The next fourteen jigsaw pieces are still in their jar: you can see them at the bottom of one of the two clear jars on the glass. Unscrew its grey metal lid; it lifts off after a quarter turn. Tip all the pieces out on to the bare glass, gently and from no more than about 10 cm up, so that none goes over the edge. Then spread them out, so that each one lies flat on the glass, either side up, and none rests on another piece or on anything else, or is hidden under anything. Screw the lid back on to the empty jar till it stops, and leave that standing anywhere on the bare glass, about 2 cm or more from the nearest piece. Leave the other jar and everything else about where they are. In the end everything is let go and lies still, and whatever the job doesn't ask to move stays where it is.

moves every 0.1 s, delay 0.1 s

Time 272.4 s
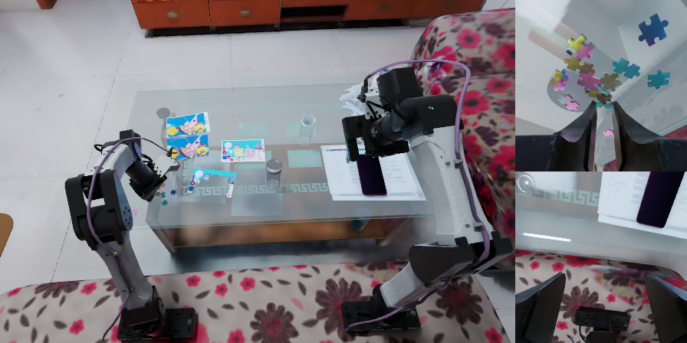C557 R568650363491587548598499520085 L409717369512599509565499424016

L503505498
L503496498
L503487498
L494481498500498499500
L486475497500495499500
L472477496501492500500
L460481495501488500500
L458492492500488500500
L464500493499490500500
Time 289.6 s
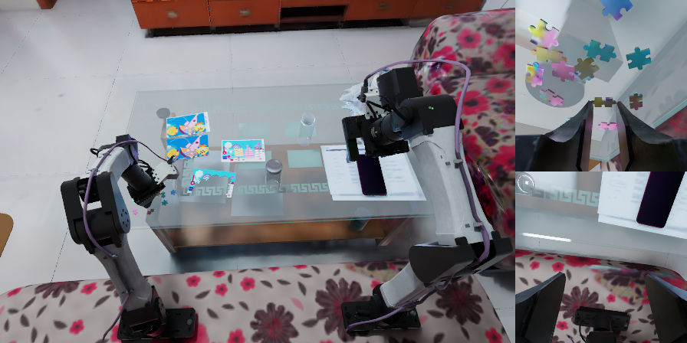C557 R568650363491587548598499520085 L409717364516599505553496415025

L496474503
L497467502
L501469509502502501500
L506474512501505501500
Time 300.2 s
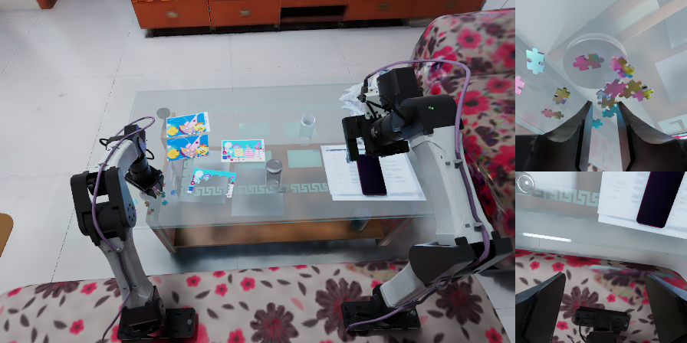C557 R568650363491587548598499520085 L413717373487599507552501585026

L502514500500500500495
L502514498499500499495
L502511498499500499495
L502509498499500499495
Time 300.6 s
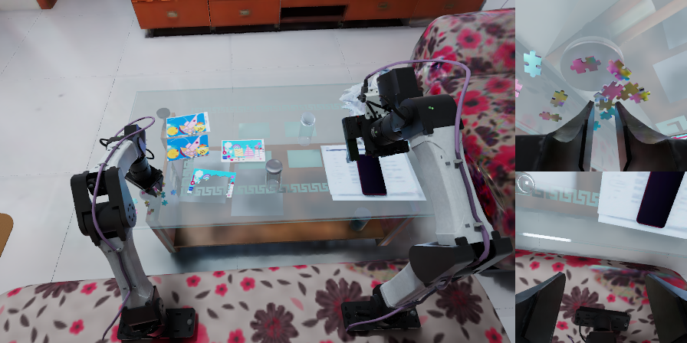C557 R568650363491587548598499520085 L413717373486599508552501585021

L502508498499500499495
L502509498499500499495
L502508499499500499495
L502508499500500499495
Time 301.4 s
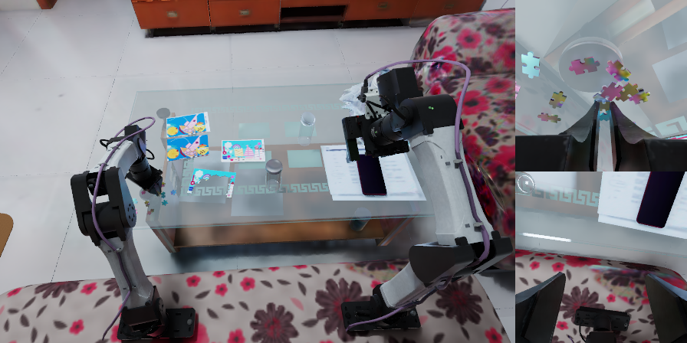C557 R568650363491587548598499520085 L413717374487599508552500585010

L501507497499500500495
L501507497498500500508
L501507497
L501507497
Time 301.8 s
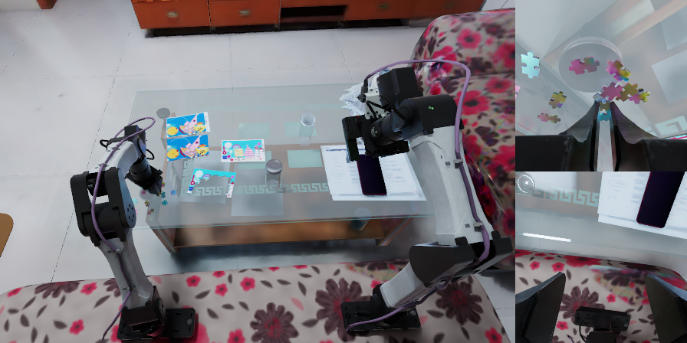C557 R568650363491587548598499520085 L413717374487599509552500585010

L501507497
L501507497
L501498497
L501488497
L504475496498501500500
L507462496499502500500
L518462491499505500500
L529464489501508500500
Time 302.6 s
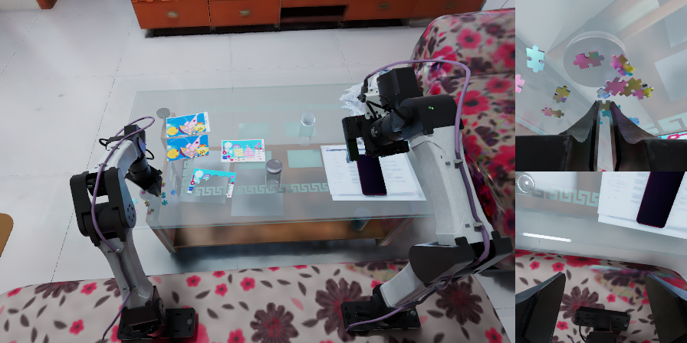C557 R568650363491587548598499520085 L414715372487599506552502585010

L539470485502511500500
L543478481501512500500
L537486482501511500500
L530490488502509500500
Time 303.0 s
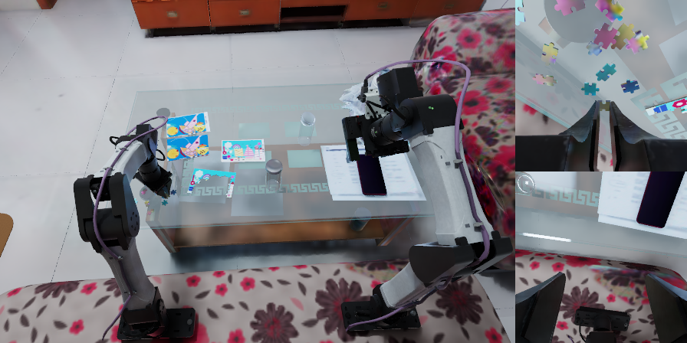C557 R568650363491587548598499520085 L426712366488599506562503579010

L517497496504505500500
L509502504505503500500
L503503508506502500500
L503502510506501500500
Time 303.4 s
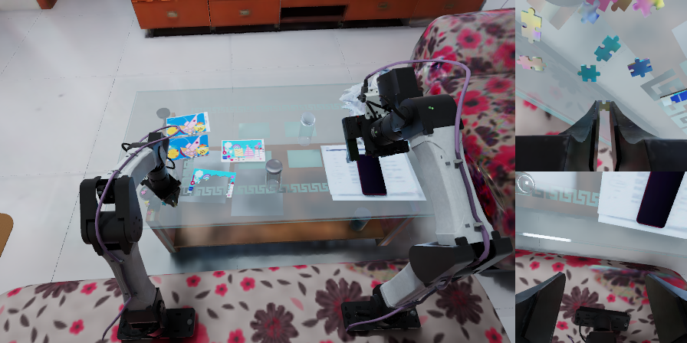C557 R568650363491587548598499520085 L430716363488599505565504576010

L503500509506501500500
L503498508505501500500
L503497507504501500514
L503497507503501500514
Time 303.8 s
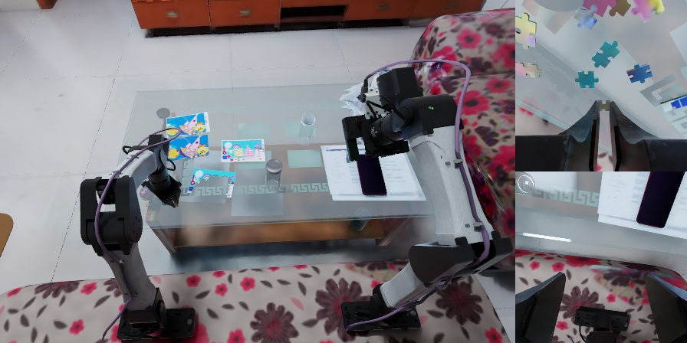C557 R568650363491587548598499520085 L430717363488599506565503576013

L503497507503501500510
L504497507503501500500
L503497507503501500500
L503497507503501500500
L503488507503501500500
L503479507503501500500
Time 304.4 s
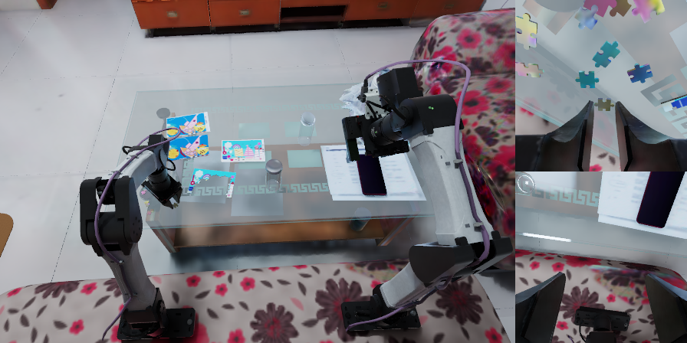C557 R568650363491587548598499520085 L430717363488599507565502576023

L502472505
L500466504
L494470502500505500500
L489476499499511500500
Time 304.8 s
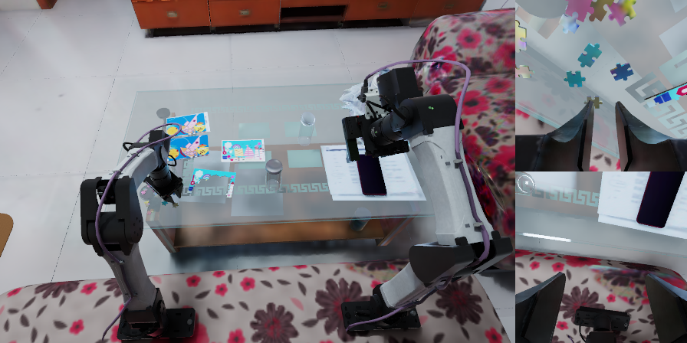C557 R568650363491587548598499520085 L430714367488599511566499576023

L477482502498522500500
L467486506497532499500
L457488511497539499500
L456495511495544500500
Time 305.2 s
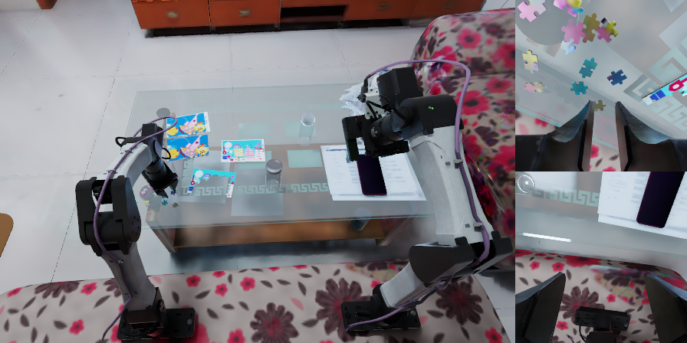C557 R568650363491587548598499520085 L423710372489598517581498559023

L465503504494540499500
L474507501494534499500
L485507497495523498500
L491506497496515498500
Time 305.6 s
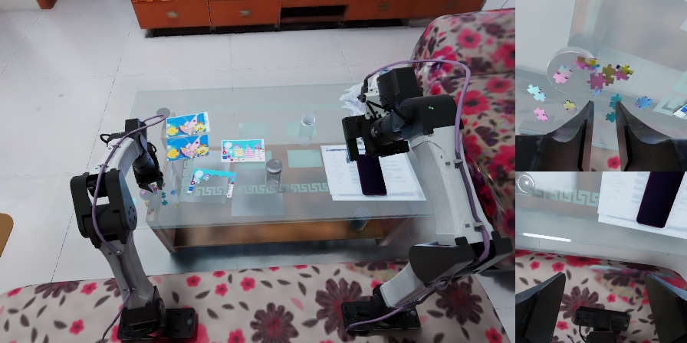C557 R568650363491587548598499520085 L413714375493598516595501531023

L495501498498509498500
L496498498498505498500
L496497498498503498500
L496497498498502498500
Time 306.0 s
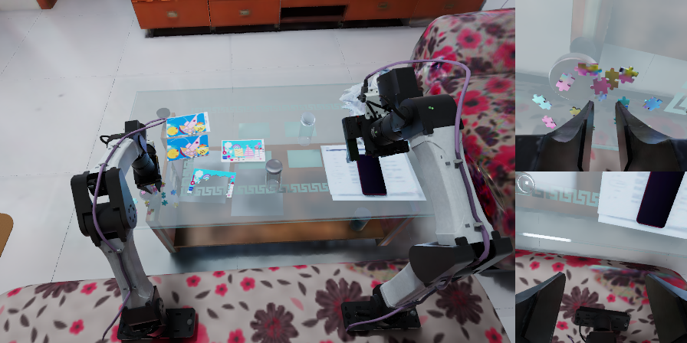C557 R568650363491587548598499520085 L413714375494599516597501525023

L496497498498502498500
L496497498498502498500
L496497498
L498498496
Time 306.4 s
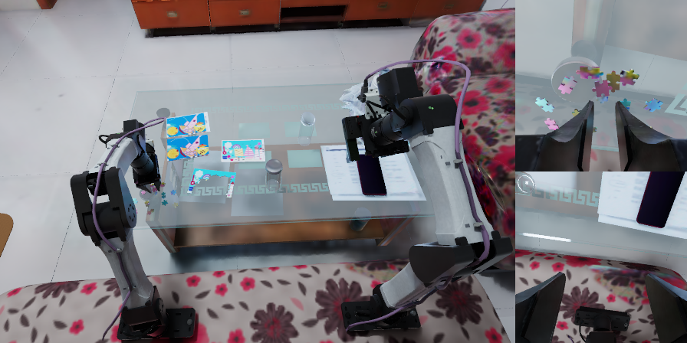C557 R568650363491587548598499520085 L412714376495598517597501524023

L501499495
L502500496
L502500497
hold
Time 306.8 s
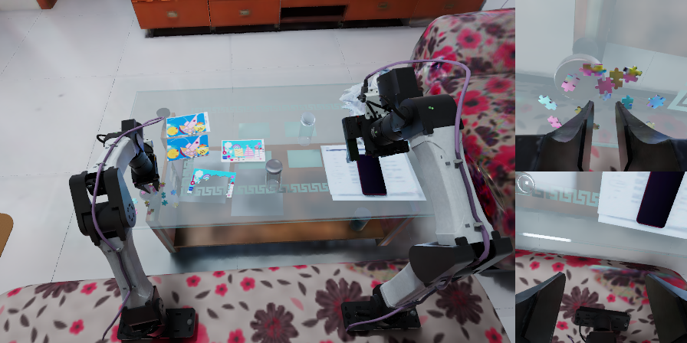C557 R568650363491587548598499520085 L412714375496599515597500523023

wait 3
L499504500
L498509500
L498514500
L498519500
L499522499
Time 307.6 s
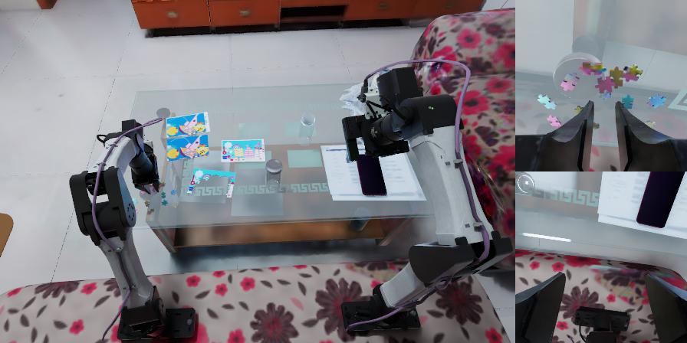C557 R568650363491587548598499520085 L412715374497599514597500523023

L499522499
L498517501
L498513502
L498511502502500500495
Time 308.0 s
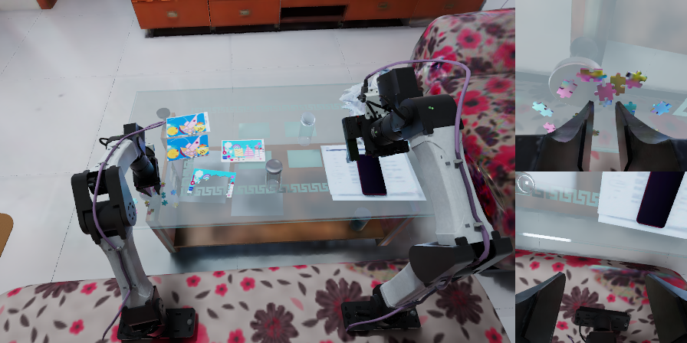C557 R568650363491587548598499520085 L412717374497599513597500523023

L498511502502500501495
L498509502502500501495
L497507501502499501495
L497507501502499501495
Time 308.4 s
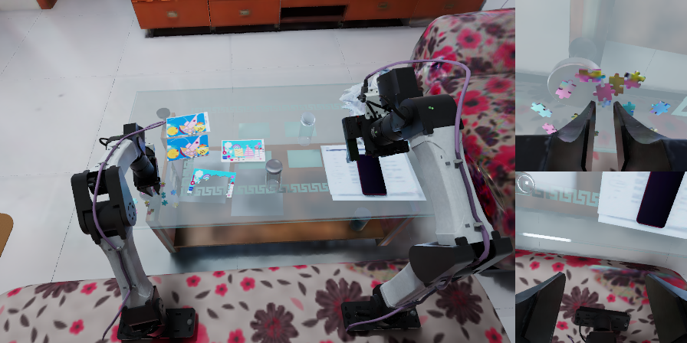C557 R568650363491587548598499520085 L412717374498599513597499523017

L497507501501499501495
L497507501501499501495
L497507500501499501495
L497507500501499501495
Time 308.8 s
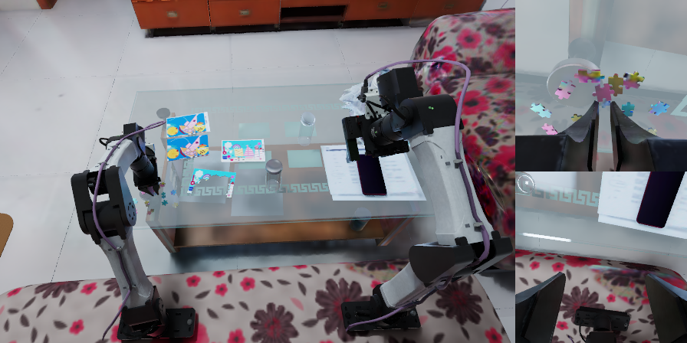C557 R568650363491587548598499520085 L412717374498599513597499523011

L496507500501499502495
L496507500501499502495
L496507500501499502495
L496507500501499502508
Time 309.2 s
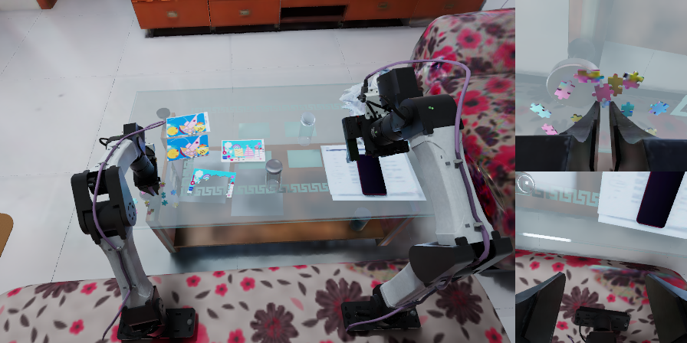C557 R568650363491587548598499520085 L413717374498599513597499523010

L497507500
L497507500
L497507500
L497507500
L497498499
L497489498
L498481496
L499474493
L493472490
L486470487
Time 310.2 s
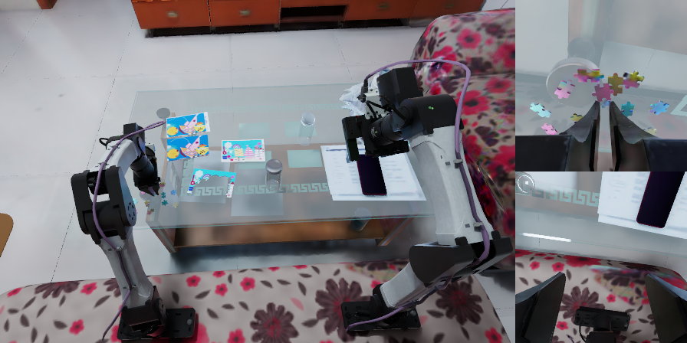C557 R568650363491587548598499520085 L412717373498599513597499523010

L473474492502495502500
L463480496502492502500
L458485502502489502500
L457491507501488502500
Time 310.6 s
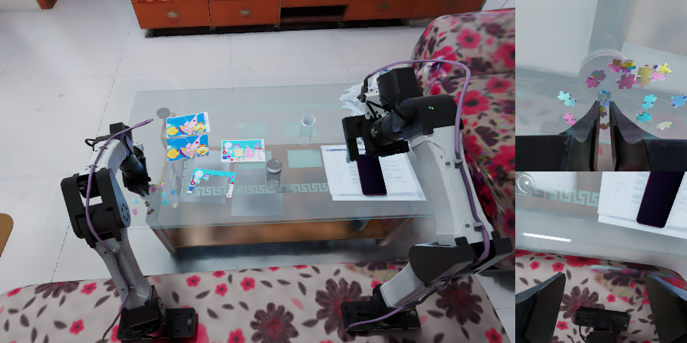C557 R568650363491587548598499520085 L402712373496599515595499532010

L464502505499490501500
L472510501497491500500
L485512497497494500500
L493510499498496500500
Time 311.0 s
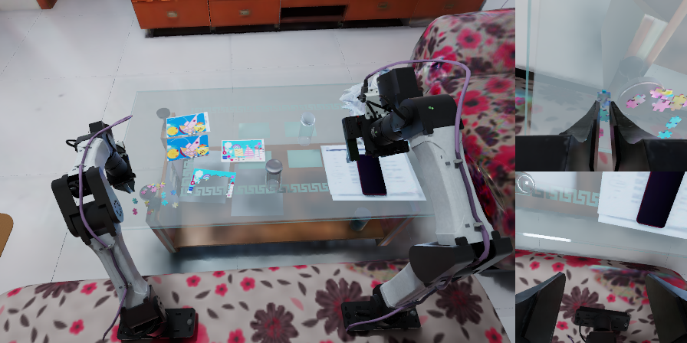C557 R568650363491587548598499520085 L391716375495599515592499540010

L498504500
L498502501
L499501501500498501514
L500501501500499501514
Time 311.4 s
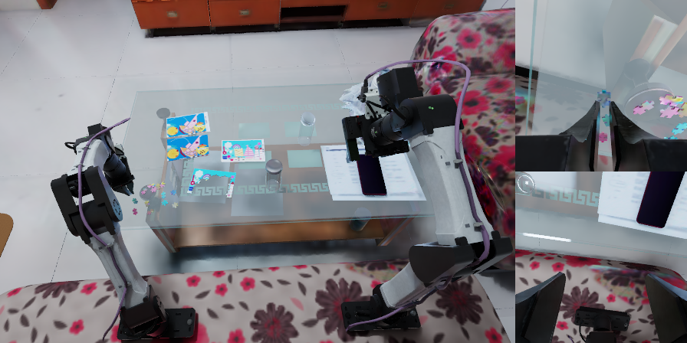C557 R568650363491587548598499520085 L391717374495599514591499541013

L499501501500499501510
hold
hold
hold
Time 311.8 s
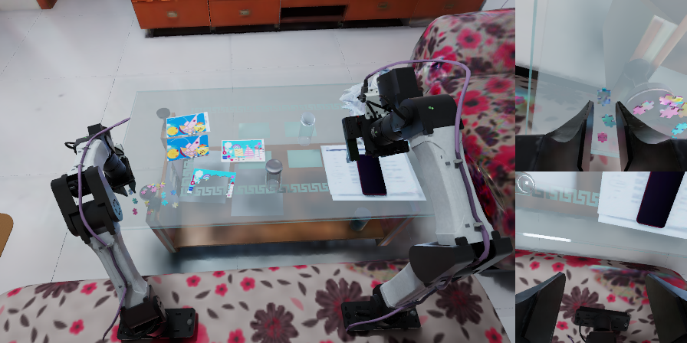C557 R568650363491587548598499520085 L391717374495599514591499541023

L499492501500499501505
L500483500500499501505
L499476500
L498470500
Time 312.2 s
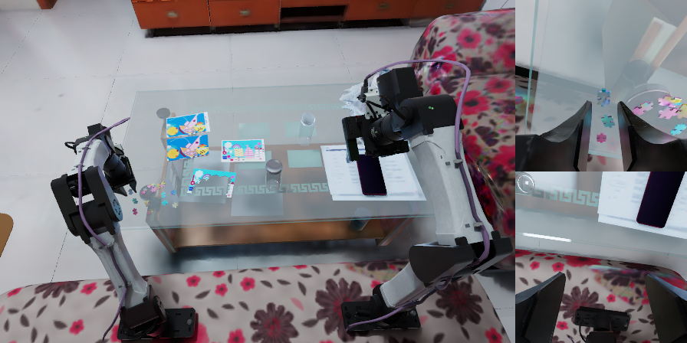C557 R568650363491587548598499520085 L391716375495599515591498542028

L502474499499506501500
L507481497498513500500
L514486496498526500500
L521487499498538500500
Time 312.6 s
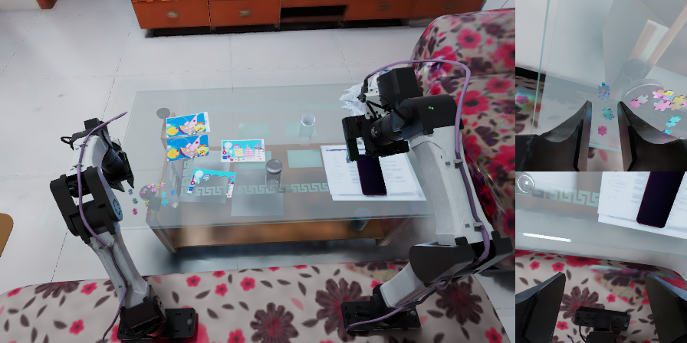C557 R568650363491587548598499520085 L390712376495599515593499536028

L527488502499546500500
L531488503500551499500
L530489502500552498500
L529489499500553498500
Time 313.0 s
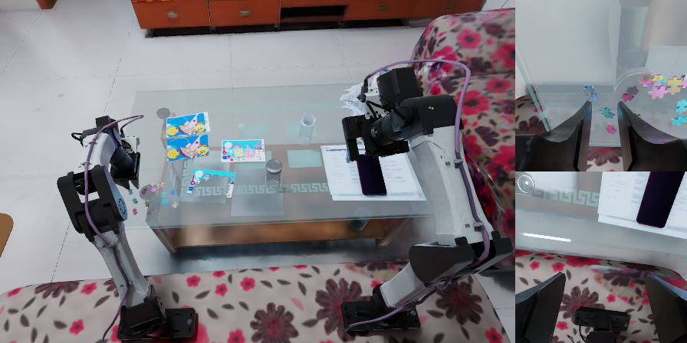C557 R568650363491587548598499520085 L396712378499599516600502494028

L530489497499553497500
L531489497499553497500
L532488498499553497500
L532488498499553497500
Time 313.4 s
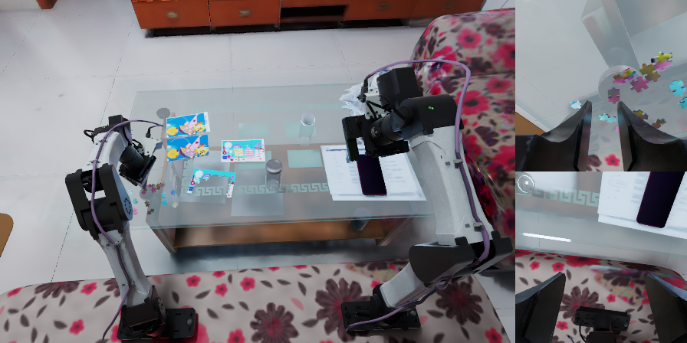C557 R568650363491587548598499520085 L403713379506599513586501449028

L532488497499553497500
L531488497499553497500
L530492497499548496500
L529497497499542496500
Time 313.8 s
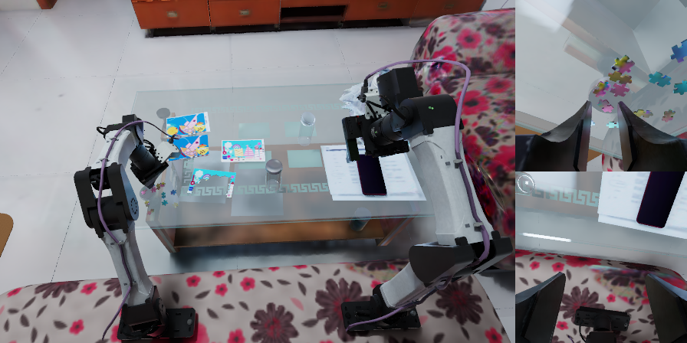C557 R568650363491587548598499520085 L410713381511599508553501415028

L523500496499530496500
L519503494498519496500
L514502492498511496500
L512500492498507496500
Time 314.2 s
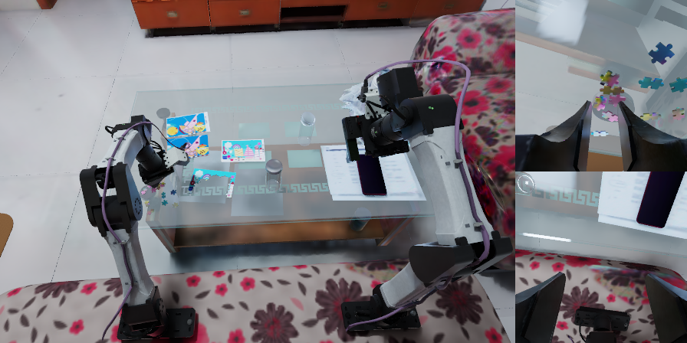C557 R568650363491587548598499520085 L413714381512599506534501406028

L511498493498506496500
L511497495499505496500
L511496495499504496500
L511497495499504496500
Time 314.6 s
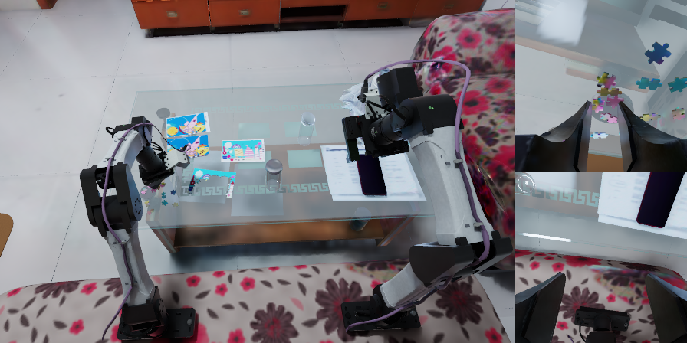C557 R568650363491587548598499520085 L413715381513599505532501405028

L510497495499503497500
L508496495499503498500
L505495496
L502494497
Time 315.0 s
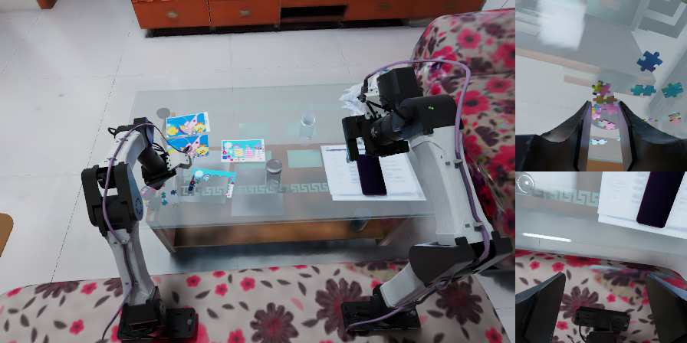C557 R568650363491587548598499520085 L416715380516599504529499404028

L500494497
L499494498
L499494499
L499494501
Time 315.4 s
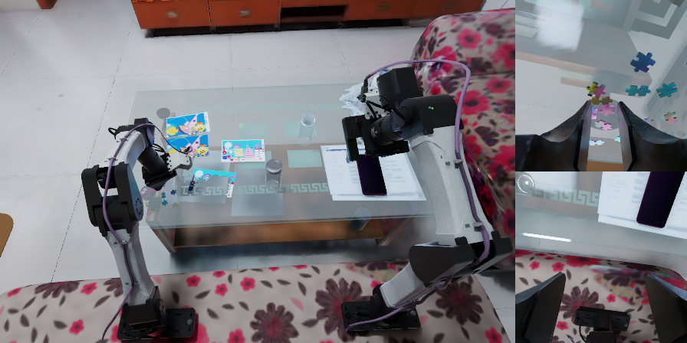C557 R568650363491587548598499520085 L416715379516599503529498404028

L498496501
hold
hold
hold
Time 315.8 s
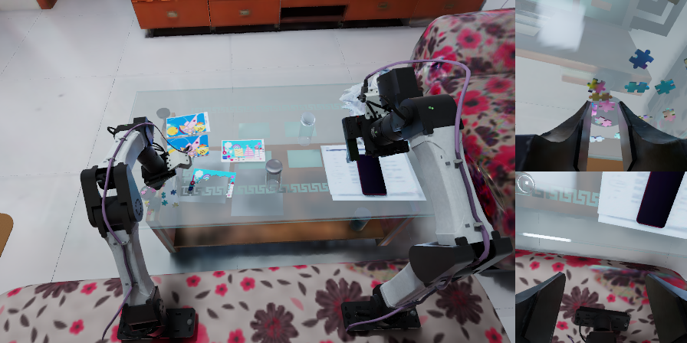C557 R568650363491587548598499520085 L416714379516599503529499404028

L496504502
L494509502
L495514502
L495520502
L496522504
L495521507
L495518509
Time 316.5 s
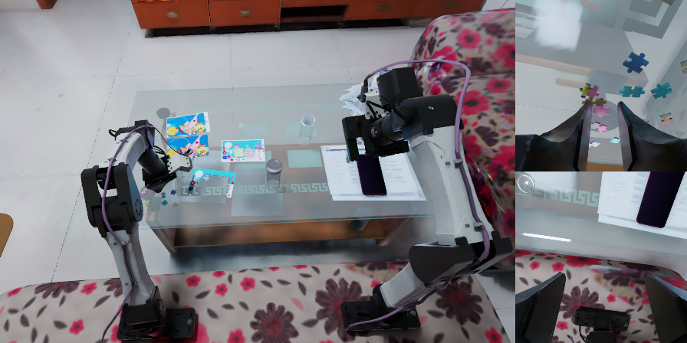C557 R568650363491587548598499520085 L416717378516599502528497404028

L495516508
L496514508501499501495
L496514508501499501495
L495511508501499500495
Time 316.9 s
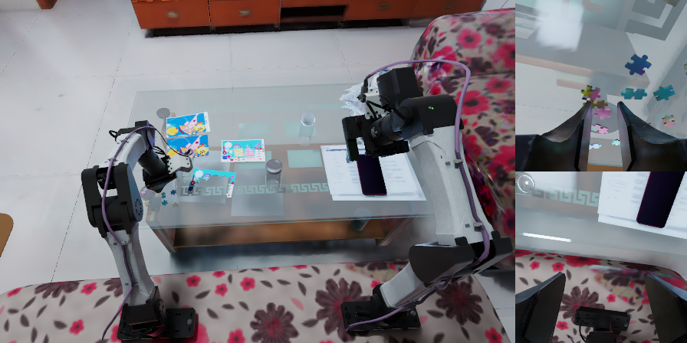C557 R568650363491587548598499520085 L416717378516599503528498404024

L495509506501499500495
L496509506501499500495
L497509505500499500495
L497509504500499500495
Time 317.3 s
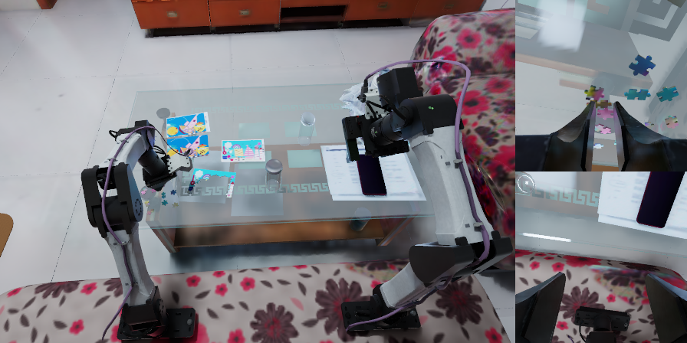C557 R568650363491587548598499520085 L416717379516599504528499404018

L497509504500499500495
L497509503499499500495
L497509503499499500495
L498509502499499500495
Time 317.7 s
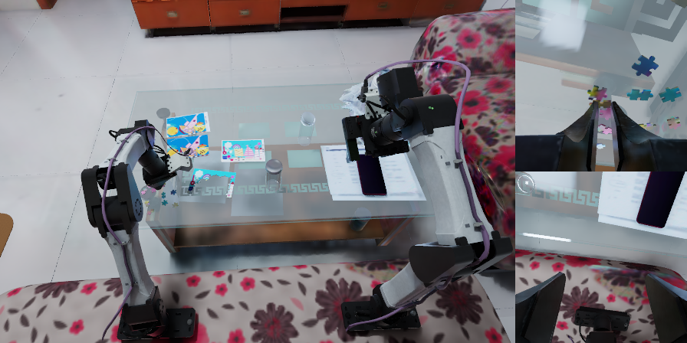C557 R568650363491587548598499520085 L416717380516599505528500404012

L498509502499499500495
L498509502499500500495
L498509501499500500495
L499508501
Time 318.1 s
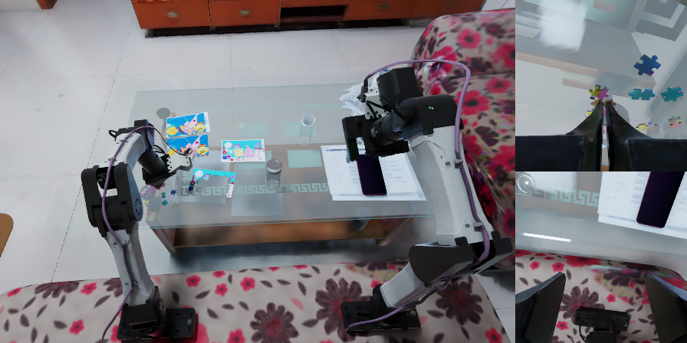C557 R568650363491587548598499520085 L416717380516599504529500404000

L499508501
L499508501
L499508501
L499508500
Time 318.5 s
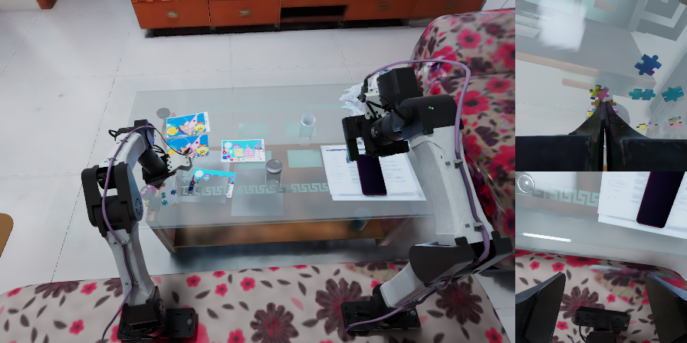C557 R568650363491587548598499520085 L416717380516599504529499404000

L499508501
L500508501
L499508500
L499508501
L499501500499500500506
L499493501499500500506
L499485501499500500514
L500477500500500500513
L503478498500506500512
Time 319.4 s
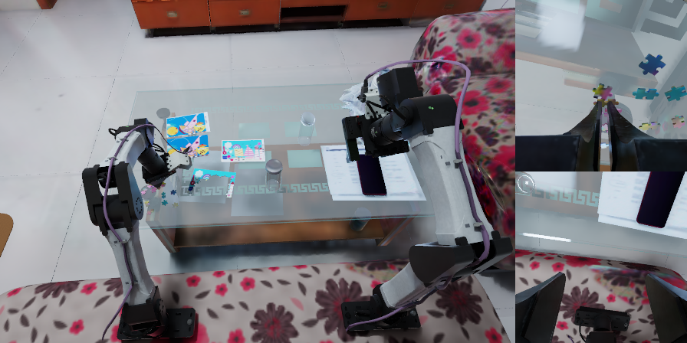C557 R568650363491587548598499520085 L415716382516599504529499404013

L507480496499512500505
L512485497499521500510
L516489499499528500508
L515494499499523500505
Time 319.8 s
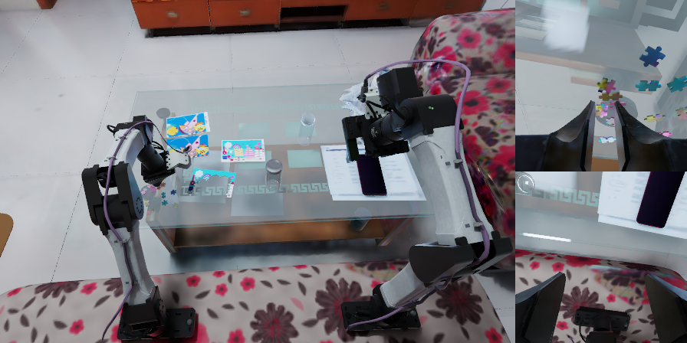C557 R568650363491587548598499520085 L415714382516599503517500401024

L514498497499517500500
L510495496499510500500
L507493495499506500500
L507493494499504500500
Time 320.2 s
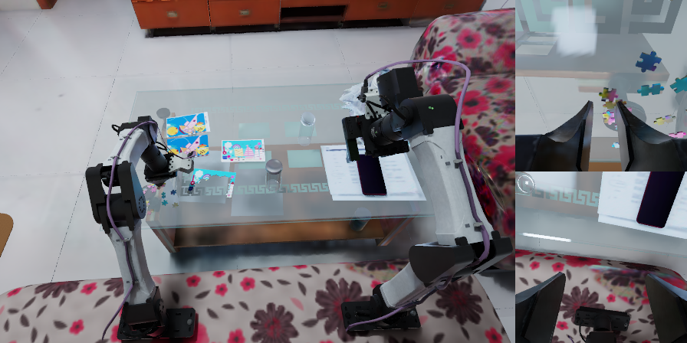C557 R568650363491587548598499520085 L417715383517599501505500400024

L507493494498503500500
L507493494498503500500
L507493494498503500500
L506493494499503500500
L504493495
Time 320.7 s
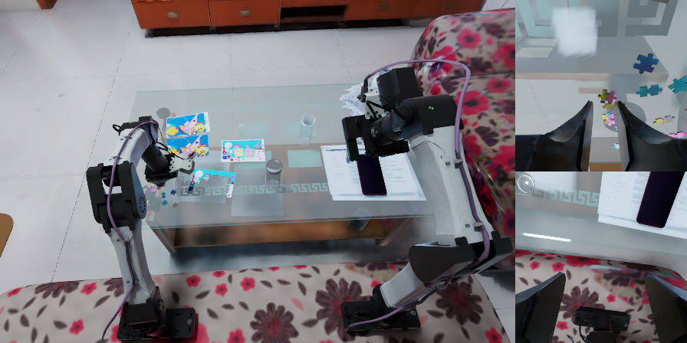C557 R568650363491587548598499520085 L419715383517599500503499400024

L501494496
L500494497
L500494498
L500494499
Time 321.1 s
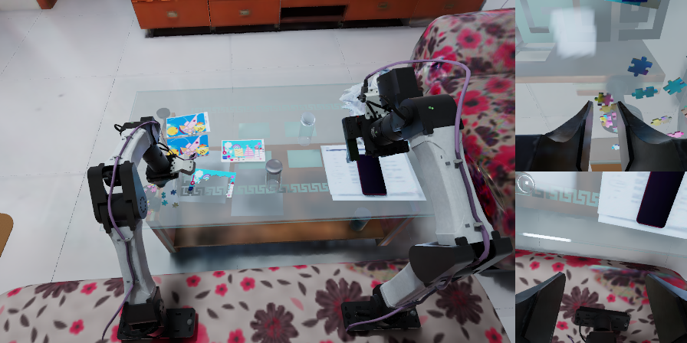C557 R568650363491587548598499520085 L419716382517599498502498400024

L499493500
L499493501
L499495501
L499498500
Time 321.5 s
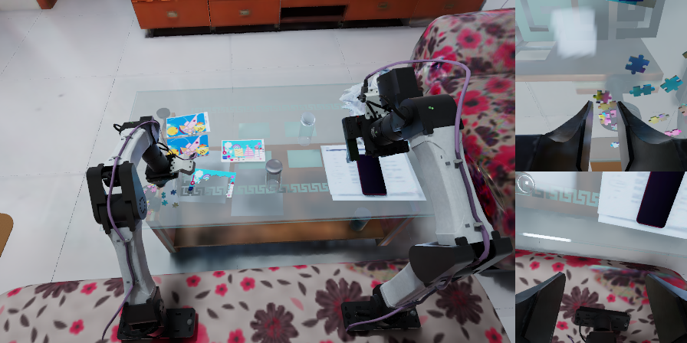C557 R568650363491587548598499520085 L419714382517599499502499400024

hold
hold
hold
hold
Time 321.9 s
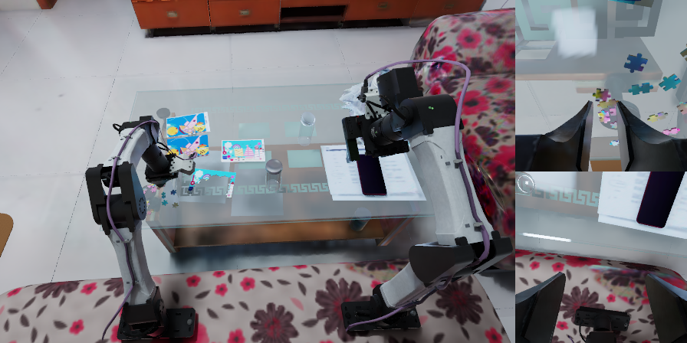C557 R568650363491587548598499520085 L419714381517599499502499400024

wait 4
L501505502
L502510504
L502515504
L502519505
L501520506
L501520507
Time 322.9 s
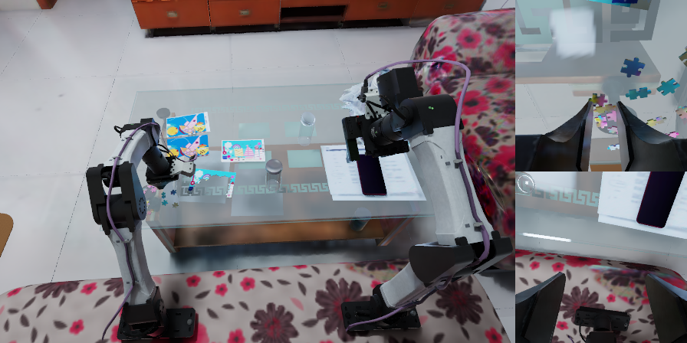C557 R568650363491587548598499520085 L419717380517599498502497400024

L501516509
L501515508
L501514508501500500495
L501513508501500500495
